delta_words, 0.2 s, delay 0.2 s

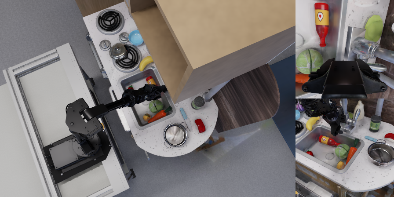R 60 931 247, 50 82 28, 69 -57 44, 37. Camera 1060, 0 97 23, 100 0 0

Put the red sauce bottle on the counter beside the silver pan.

R left 28 down 13 away 27 tipaway 1 cw 3 tipright 2 open 1
